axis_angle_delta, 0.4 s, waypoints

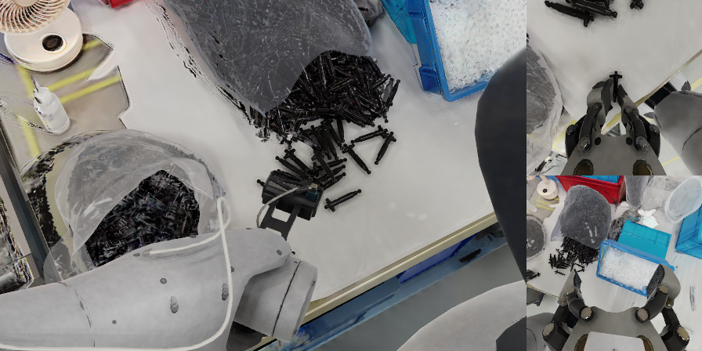R 450 -333 259, 75 24 -62, 31 -95 1, 121. L 302 69 11, 24 -27 -93, -75 -66 0, 7. Camera 91 210 843, 38 -20 -90, -47 -88 0

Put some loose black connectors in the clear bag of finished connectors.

left position: -0.2 0.1 2.6; rotation: -0.01 -0.25 0.97 0.6; gripper: 0.0
